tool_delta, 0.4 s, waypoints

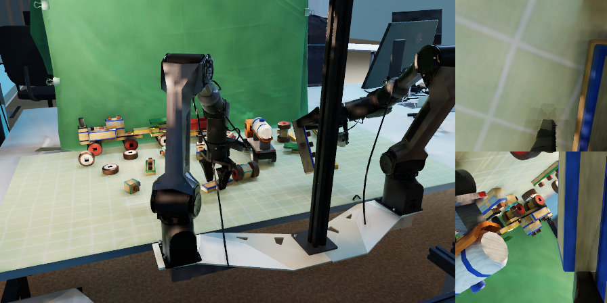R 220 318 1041, -94 32 14, -30 -52 -80, 31. L -31 479 992, 0 100 -1, 64 -1 -77, 57. Camera 499, 0 36 93, 100 0 0

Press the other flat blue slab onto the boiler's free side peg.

R500504500497499502488 L499501505501501502501
